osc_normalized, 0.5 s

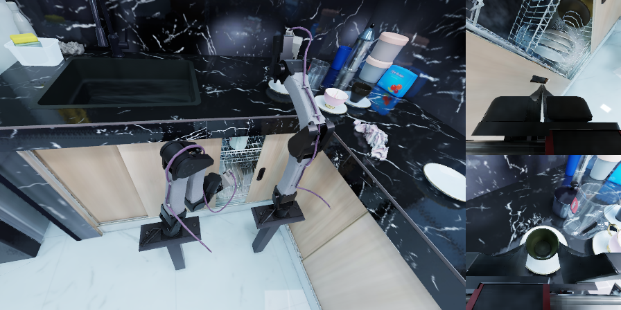R 424 -303 79, 72 -65 -23, -66 -75 3, 61. L 214 31 -368, 76 -48 -43, -64 -52 -56, 0. Camera -331 150 416, 65 -24 -72, -22 -97 11

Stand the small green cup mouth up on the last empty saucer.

[0.000, 0.000, 0.000, 0.000, 0.000, 0.000, -0.16, 0.008, 0.007, -0.043, 0.032, -0.023, -0.012, 1.00]
